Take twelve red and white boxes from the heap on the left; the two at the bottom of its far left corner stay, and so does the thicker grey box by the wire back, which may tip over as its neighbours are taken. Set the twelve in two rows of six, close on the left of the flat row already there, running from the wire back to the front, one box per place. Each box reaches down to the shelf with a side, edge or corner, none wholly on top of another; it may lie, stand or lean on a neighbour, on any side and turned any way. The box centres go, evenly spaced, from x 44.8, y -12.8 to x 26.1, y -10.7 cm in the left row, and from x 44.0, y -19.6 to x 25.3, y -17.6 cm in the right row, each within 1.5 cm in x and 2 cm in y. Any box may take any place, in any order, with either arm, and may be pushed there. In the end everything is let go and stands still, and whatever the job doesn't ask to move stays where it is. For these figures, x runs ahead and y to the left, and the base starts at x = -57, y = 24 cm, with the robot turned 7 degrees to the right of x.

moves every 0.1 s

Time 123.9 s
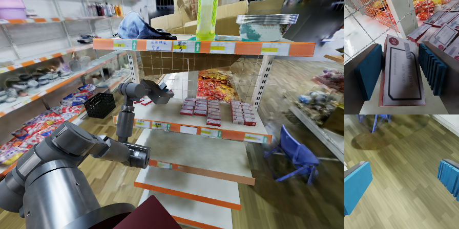C534 R666676253553570547565502424074e583634169 L501593439559542570561533428038e454613348 E548533

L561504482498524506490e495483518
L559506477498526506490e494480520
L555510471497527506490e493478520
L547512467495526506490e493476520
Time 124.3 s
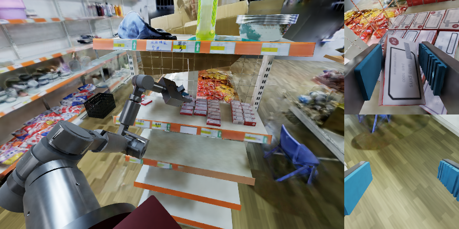C534 R666676253553570547565502424074e583634169 L527597429577550540525534409038e451604356 E548533

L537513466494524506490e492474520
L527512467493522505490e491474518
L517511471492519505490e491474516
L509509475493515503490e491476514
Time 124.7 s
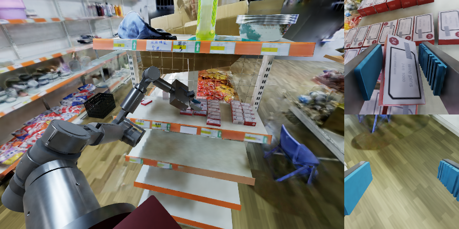C534 R666676253553570547565502424074e583634169 L538602416580559509493524403038e448592364 E548533

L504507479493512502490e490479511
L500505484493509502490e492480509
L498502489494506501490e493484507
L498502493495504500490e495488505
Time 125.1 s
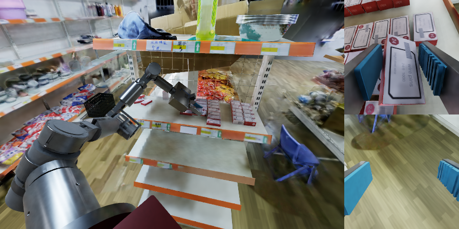C534 R666676253553570547565502424074e583634169 L538605409579561493480515403038e444585367 E548533

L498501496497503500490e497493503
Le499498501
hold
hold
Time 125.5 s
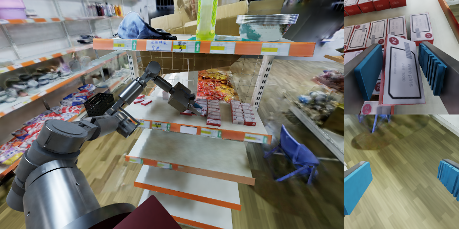C534 R666676253553570547565502424074e583634169 L537605409579561491479513403038e444583368 E548533

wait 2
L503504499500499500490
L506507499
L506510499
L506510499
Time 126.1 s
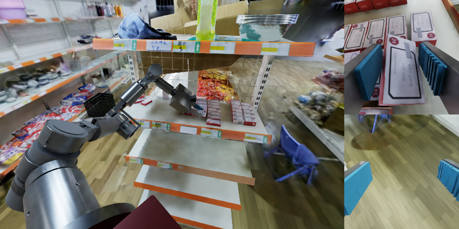C534 R666676253553570547565502424074e583634169 L539607408579560491479513403038e444585367 E548533

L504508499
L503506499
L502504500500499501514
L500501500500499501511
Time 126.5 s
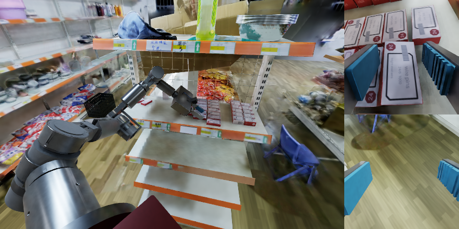C534 R666676253553570547565502424074e583634169 L540609408579561492480513403047e445586367 E548533

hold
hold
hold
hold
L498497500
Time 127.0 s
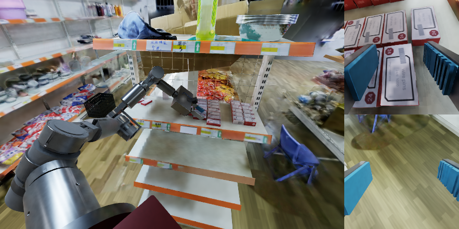C534 R666676253553570547565502424074e583634169 L540609408579561492480513403049e445586367 E548533

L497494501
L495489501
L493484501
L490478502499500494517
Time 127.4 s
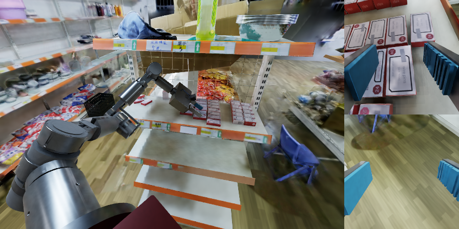C534 R666676253553570547565502424074e583634169 L538605408578561492480513403049e444584368 E548533

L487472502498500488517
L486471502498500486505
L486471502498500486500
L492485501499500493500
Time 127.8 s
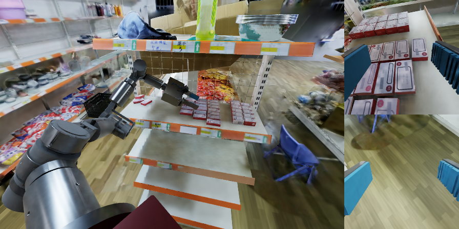C534 R666676253553570547565502424074e583634169 L532592410590544491483514402066e437586366 E548533

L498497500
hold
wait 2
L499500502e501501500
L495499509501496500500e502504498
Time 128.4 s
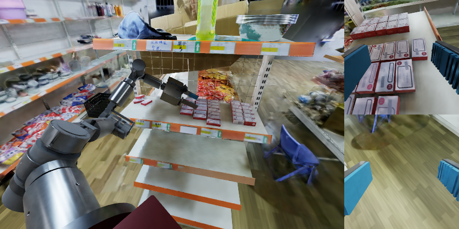C534 R666676253553570547565502424074e583634169 L531591410590543492484515402066e437587366 E548533

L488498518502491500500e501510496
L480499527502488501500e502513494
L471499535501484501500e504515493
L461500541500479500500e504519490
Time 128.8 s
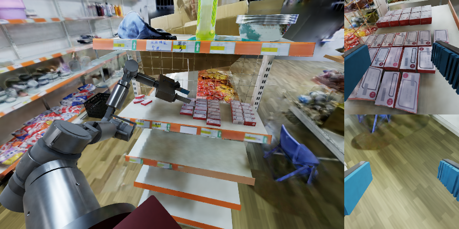C534 R666676253553570547565502424074e583634169 L521590423589544512505517402066e439593363 E548533

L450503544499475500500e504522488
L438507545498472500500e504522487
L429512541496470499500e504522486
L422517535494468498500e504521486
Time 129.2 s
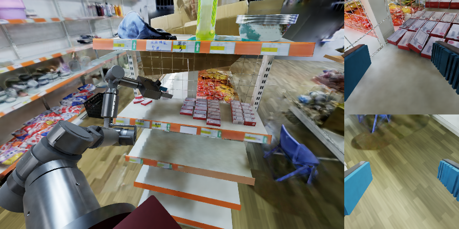C534 R666676253553570547565502424074e583634169 L492594441576545547547512412066e441601358 E548533

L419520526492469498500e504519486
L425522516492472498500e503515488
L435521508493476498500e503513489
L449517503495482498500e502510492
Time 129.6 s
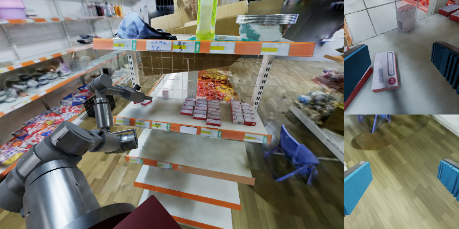C534 R666676253553570547565502424074e583634169 L462602446555549568577501436066e442607353 E548533

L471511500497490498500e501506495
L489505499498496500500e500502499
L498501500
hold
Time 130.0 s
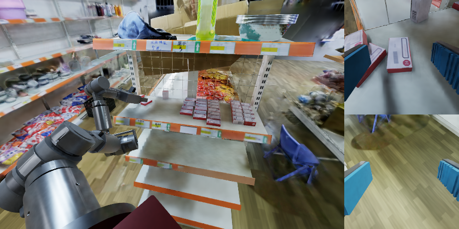C534 R666676253553570547565502424074e583634169 L457605446551550570581499442066e442609352 E548533

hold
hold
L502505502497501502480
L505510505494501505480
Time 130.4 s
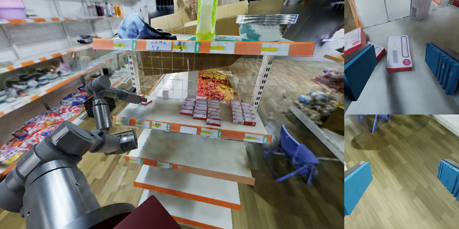C534 R666676253553570547565502424074e583634169 L457606447550554568581499441050e442608353 E548533

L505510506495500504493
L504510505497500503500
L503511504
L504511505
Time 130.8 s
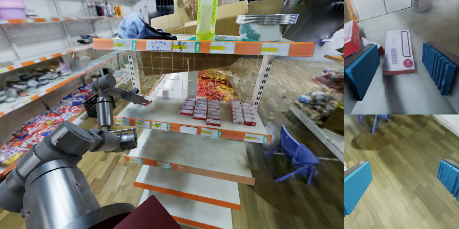C534 R666676253553570547565502424074e583634169 L459610449548558566581499441046e442607354 E548533

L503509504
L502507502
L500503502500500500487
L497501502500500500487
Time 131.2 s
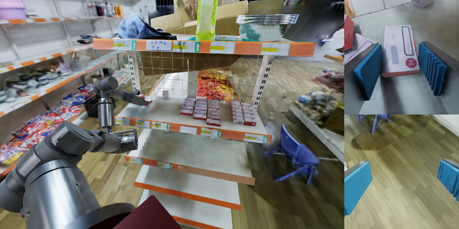C534 R666676253553570547565502424074e583634169 L459613450548558565581499441037e442607354 E548533

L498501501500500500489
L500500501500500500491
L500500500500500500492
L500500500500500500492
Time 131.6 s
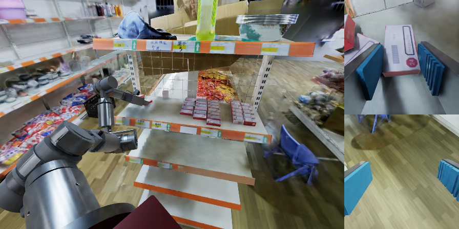C534 R666676253553570547565502424074e583634169 L459613450548558565581499441036e442607354 E548533

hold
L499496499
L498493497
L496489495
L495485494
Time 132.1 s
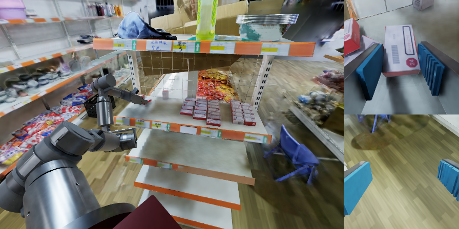C534 R666676253553570547565502424074e583634169 L458610449548559565581499441036e441606354 E548533

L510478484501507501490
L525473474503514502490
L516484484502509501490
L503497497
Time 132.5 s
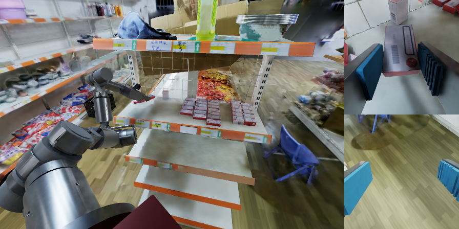C534 R666676253553570547565502424074e583634169 L464601442555558560573502432036e441603357 E548533

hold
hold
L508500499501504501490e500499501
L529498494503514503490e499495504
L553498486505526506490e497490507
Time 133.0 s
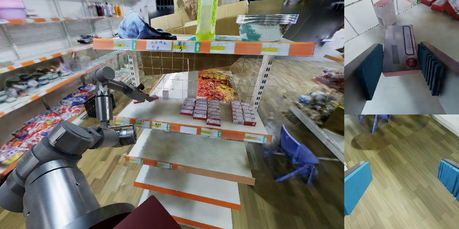C534 R666676253553570547565502424074e583634169 L473601440562558553561507421036e440601358 E548533

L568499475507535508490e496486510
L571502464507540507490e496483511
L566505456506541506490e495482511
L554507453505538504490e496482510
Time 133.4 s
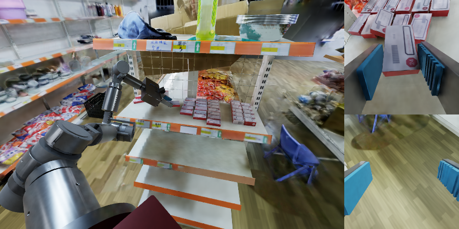C534 R666676253553570547565502424074e583634169 L502602424577562517505520402035e438595362 E548533

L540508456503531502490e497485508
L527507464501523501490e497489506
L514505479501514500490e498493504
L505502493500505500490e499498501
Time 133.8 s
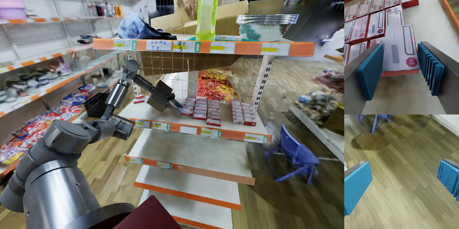C534 R666676253553570547565502424074e583634169 L513605412578563495476522406035e437590365 E548533

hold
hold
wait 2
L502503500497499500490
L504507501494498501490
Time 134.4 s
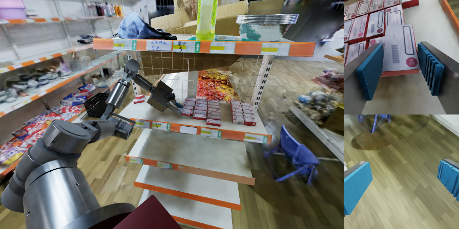C534 R666676253553570547565502424074e583634169 L513606412577563494477519405035e438590365 E548533

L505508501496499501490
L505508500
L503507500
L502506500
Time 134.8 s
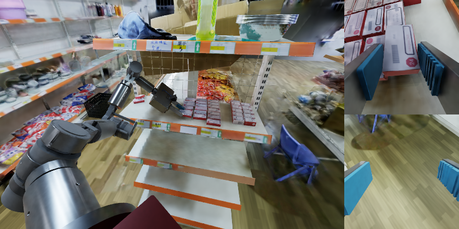C534 R666676253553570547565502424074e583634169 L515608412577563493477517404035e439590365 E548533

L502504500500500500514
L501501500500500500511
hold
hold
